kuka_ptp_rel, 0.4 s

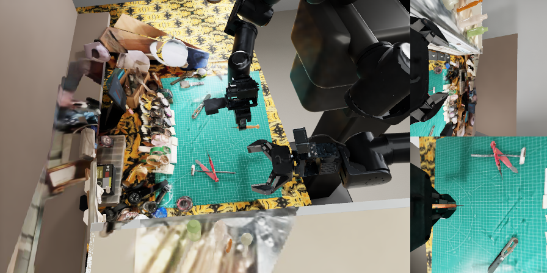R joints -14 -34 65 -114 -120 20 -90, 177 -53 64, -10 0 -99, -8 -100 0, 8. L joints 70 13 7 -151 10 4 -2, 261 228 290, 96 -15 -24, -16 -99 -1, 107. Camera 430 585 1040, -9 -53 -84, -98 18 0

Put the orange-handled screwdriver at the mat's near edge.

R: PTP_REL {A1 -1.45, A2 1.30, A3 6.19, A4 0.96, A5 1.32, A6 -6.45, A7 2.02}
R: GRIP(0.0)
